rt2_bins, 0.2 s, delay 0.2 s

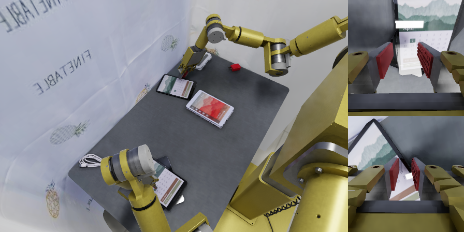R 620 -242 26, 30 17 -94, -34 -90 -27, 20. L 372 338 67, -7 -17 -98, 0 -99 17, 38. Camera 187 444 876, 32 -44 -84, -82 -58 0

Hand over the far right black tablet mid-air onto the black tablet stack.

0 128 137 128 128 128 128 195 128 128 128 128 128 128 133
